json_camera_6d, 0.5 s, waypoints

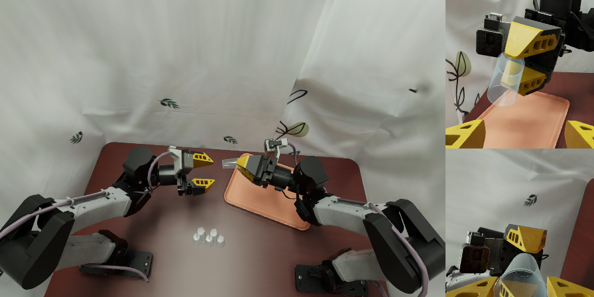R 50 43 744, -94 -31 13, 2 33 94, 30. L -36 64 740, 99 -6 10, 10 86 -50, 52. Camera 871, 2 -55 -83
{"right": {"position": [0.050, 0.043, 0.744], "rotation": [0.335, -0.891, 0.307, 0.023, 0.334, 0.942], "gripper": 0.030}, "left": {"position": [-0.036, 0.064, 0.740], "rotation": [0.054, -0.511, -0.858, 0.104, 0.857, -0.504], "gripper": 0.052}}

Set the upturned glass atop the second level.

{"right": {"position": [0.046, 0.048, 0.740], "rotation": [0.329, -0.868, 0.372, -0.018, 0.389, 0.921], "gripper": 0.028}, "left": {"position": [-0.030, 0.055, 0.739], "rotation": [0.034, -0.560, -0.828, 0.093, 0.826, -0.555], "gripper": 0.052}}
